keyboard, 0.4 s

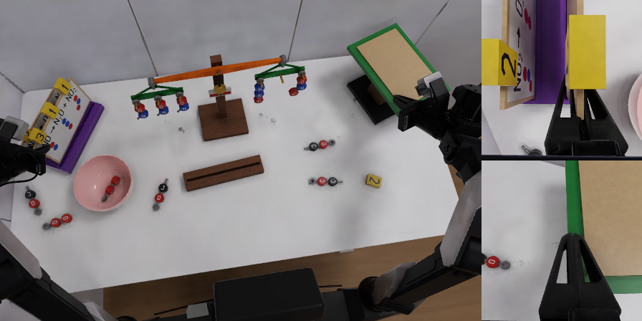R 375 756 409, -37 53 76, 90 1 43, 0. L -483 817 310, 21 73 65, 95 1 -31, 4. Camera 944, 0 95 32, 100 0 0

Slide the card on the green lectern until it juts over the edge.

L> a1 f11 w1 x4
